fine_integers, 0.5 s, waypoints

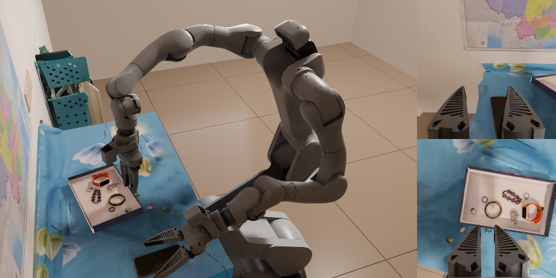R 424 -49 62, 6 0 -100, 36 -93 2, 40. L 423 336 95, 93 0 -38, 0 -100 0, 119. Base. Camera 525 1131 1060, -27 -78 -56, -95 33 0
42371,-4861,6247,30798,5814,866,3974,42348,33598,9535,-26044,-55,-17513,11881,0,0,0

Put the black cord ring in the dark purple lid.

41369,-5306,6267,31025,4640,498,4184,42343,33599,9551,-26046,-74,-17484,11884,-18,-6,2
